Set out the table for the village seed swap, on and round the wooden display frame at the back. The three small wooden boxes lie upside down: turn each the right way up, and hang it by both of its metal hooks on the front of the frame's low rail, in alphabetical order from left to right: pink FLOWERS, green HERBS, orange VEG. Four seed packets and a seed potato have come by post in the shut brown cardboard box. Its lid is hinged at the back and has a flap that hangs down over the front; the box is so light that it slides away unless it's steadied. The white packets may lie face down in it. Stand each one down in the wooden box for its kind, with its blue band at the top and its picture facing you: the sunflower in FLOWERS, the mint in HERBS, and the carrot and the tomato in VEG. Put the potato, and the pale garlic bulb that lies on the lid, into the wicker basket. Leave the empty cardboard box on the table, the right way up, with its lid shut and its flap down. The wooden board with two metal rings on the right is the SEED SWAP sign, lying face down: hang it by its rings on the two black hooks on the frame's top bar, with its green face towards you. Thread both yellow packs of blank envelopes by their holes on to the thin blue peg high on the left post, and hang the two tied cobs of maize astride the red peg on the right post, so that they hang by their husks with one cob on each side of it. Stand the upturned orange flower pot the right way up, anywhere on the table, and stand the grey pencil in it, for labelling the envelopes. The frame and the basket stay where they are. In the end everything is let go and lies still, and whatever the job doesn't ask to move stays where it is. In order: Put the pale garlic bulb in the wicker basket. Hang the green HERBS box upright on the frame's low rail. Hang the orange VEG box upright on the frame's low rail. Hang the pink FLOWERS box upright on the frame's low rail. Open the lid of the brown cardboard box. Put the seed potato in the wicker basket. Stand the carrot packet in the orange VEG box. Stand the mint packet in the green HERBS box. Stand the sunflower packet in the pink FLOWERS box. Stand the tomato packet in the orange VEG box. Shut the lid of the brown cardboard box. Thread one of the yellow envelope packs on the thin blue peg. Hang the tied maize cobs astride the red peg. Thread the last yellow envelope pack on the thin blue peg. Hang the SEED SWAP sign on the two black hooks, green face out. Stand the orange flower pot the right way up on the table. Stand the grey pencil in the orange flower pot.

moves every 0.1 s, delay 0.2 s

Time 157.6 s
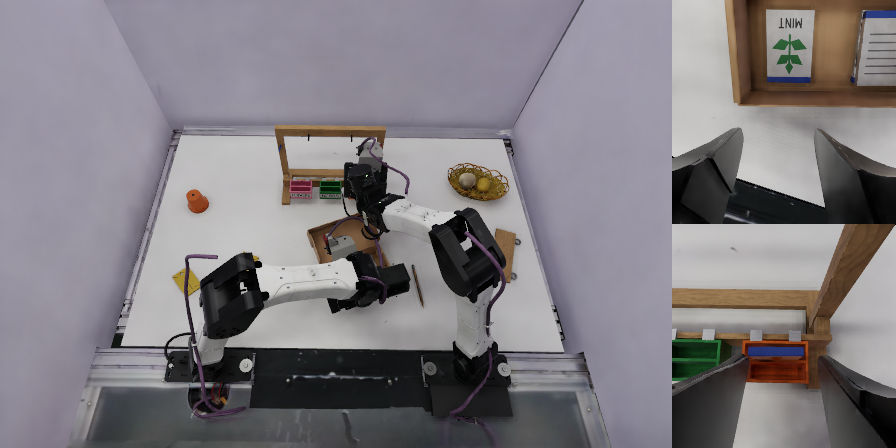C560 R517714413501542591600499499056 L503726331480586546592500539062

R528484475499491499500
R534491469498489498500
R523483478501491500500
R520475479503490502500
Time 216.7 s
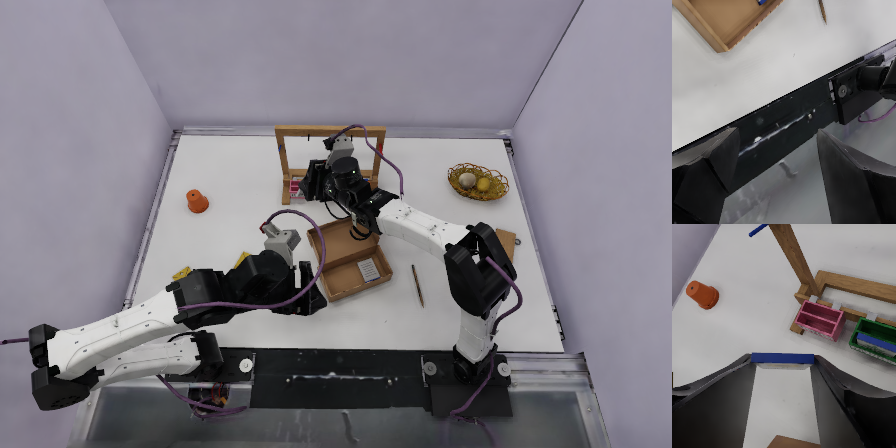C560 R479695397448538577585535540043 L485693317558570543582447477066

R495525525504528480490 L486538515498473519500
R495526523504528479490 L488534514499474518496
R497527521503528479490 L489533514499475518500
R504523515502522484490 L492522510500482513500
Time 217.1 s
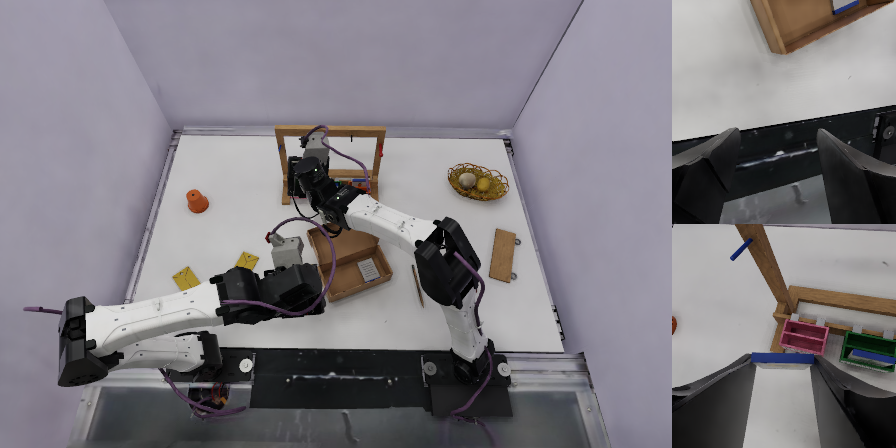C560 R473698403472540587596518522043 L482707320527583549595467502066

R510526515501517488490 L491519508501484512500
R515527514500513491490 L490516507501485510500
R510523519501511495490 L491518507501486512500
R506521516501508497490 L491515505501489510500
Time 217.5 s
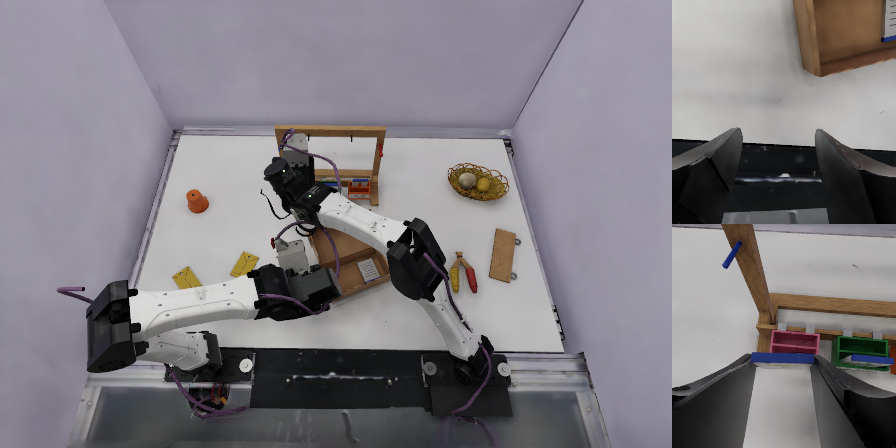C560 R470702407493540591600502507043 L481716323507587549596481520063

R506520512500506498490 L490511505501491509500
R507516510500505499490 L490507505502492508500
R506513510500505500490 L491507505502492509500
R505512511501505500490 L490509504502493509500
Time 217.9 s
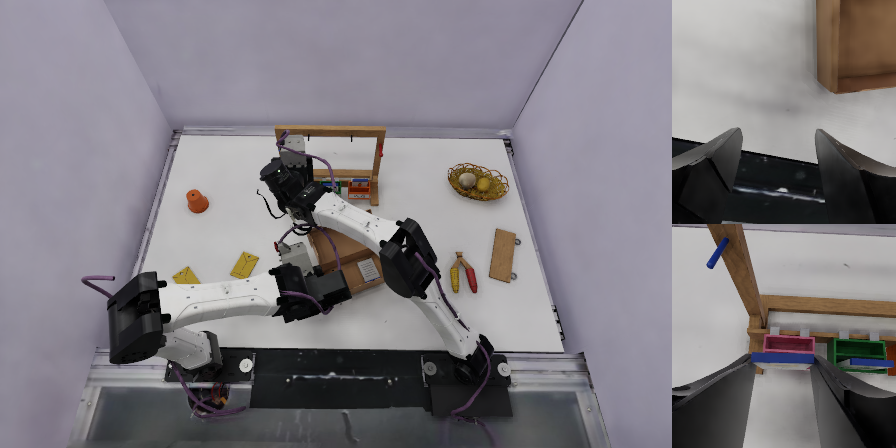C560 R470705409498540592600499503043 L481721323495588547595489530063

R506514511500505500490 L489508504501494509500
R507516511500504500490 L489506504502494508500
R507516510500504500490 L490505504502495508500
R507514510500504500490 L489505504502495508500
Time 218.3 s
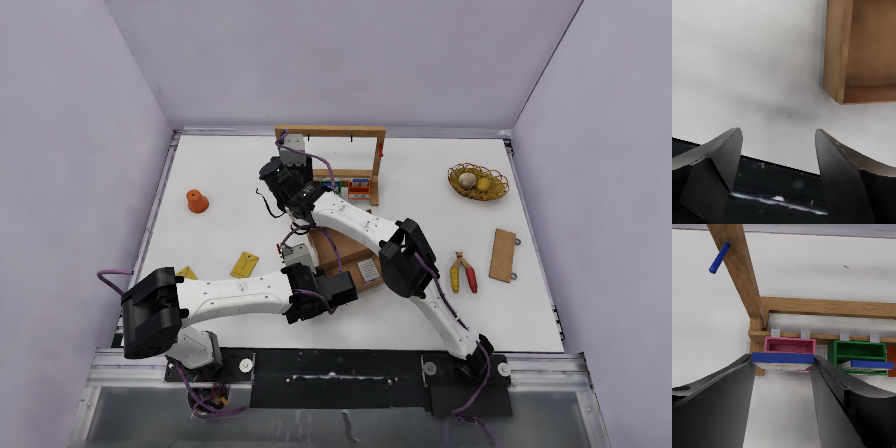C560 R470705409498540592600499503044 L481724324489588545593494535063

R507514510500504500490 L489503504502496508500
R507514510500504500490 L489500504502497507500
R507514510500504500490 L490498504503498506500
R506513509500504501490 L489498504503498505500
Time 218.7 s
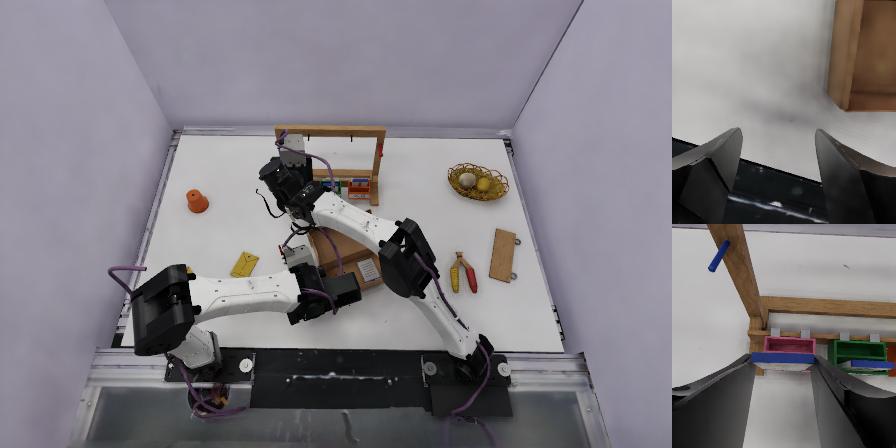C560 R470705409498540592600498503044 L481726324485588544592497538063

R504508507501503501490 L489498503503498505500
R501501504502502502490 L489498503502499505500
R498496501502501502490 L490499503502499505500
R498497500 L493499502501500504500
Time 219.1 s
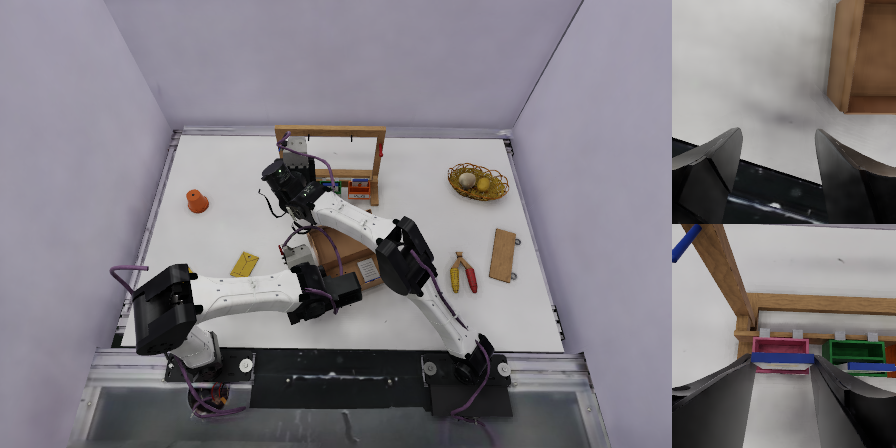C560 R472709412502541591600497500044 L480726324483588545592497539063

R499498499 L496499501
R499499498
R499500498
R499500498
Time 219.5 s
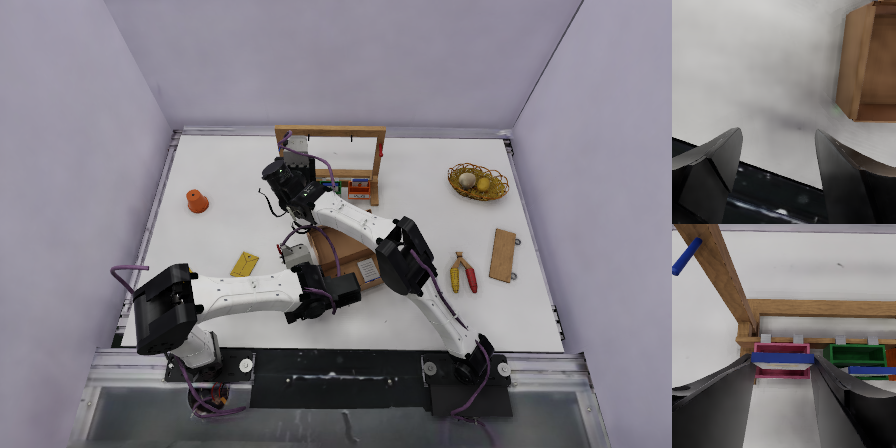C560 R472709412502540592600498499044 L478725325480586546592501540063

R499500498
R499500498
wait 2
R500501499
R500502499
R500504499
R499505499
R499506499
R499508499
R499509498
R500511498
R500512498
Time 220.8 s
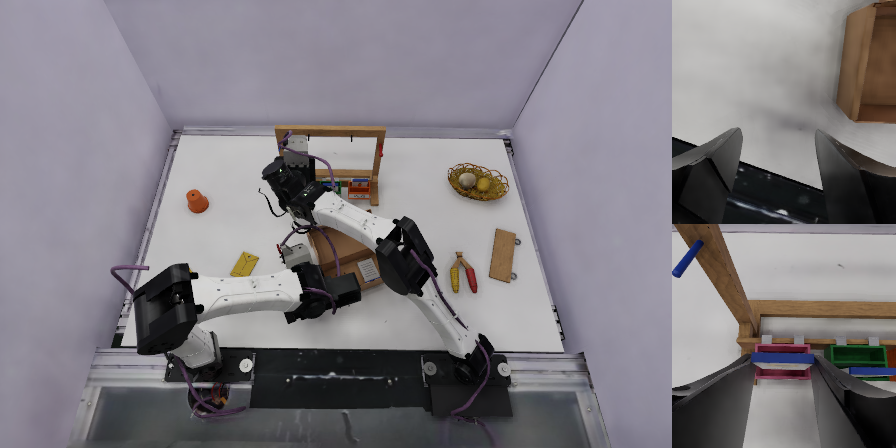C560 R472708412502539592600499499044 L478725325479586546592501540063

R500511498
R499510499
R499510499
R499511499
